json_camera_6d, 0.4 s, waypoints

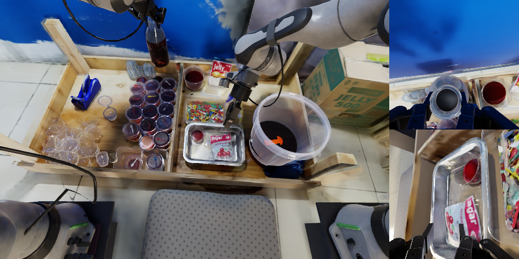R 134 -20 826, -36 90 23, 3 -23 97, 39. L -162 -415 780, 7 8 99, 98 20 -8, 40. Camera 830, 0 -45 -90
{"right": {"position": [0.134, -0.020, 0.826], "rotation": [-0.931, -0.359, -0.058, 0.029, -0.231, 0.972], "gripper": 0.039}, "left": {"position": [-0.162, -0.415, 0.780], "rotation": [0.202, -0.977, 0.064, 0.977, 0.197, -0.084], "gripper": 0.040}}

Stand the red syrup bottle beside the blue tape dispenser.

{"right": {"position": [0.124, -0.072, 0.817], "rotation": [-0.940, -0.338, -0.054, 0.106, -0.438, 0.893], "gripper": 0.040}, "left": {"position": [-0.223, -0.393, 0.748], "rotation": [0.160, -0.984, 0.074, 0.985, 0.155, -0.069], "gripper": 0.001}}
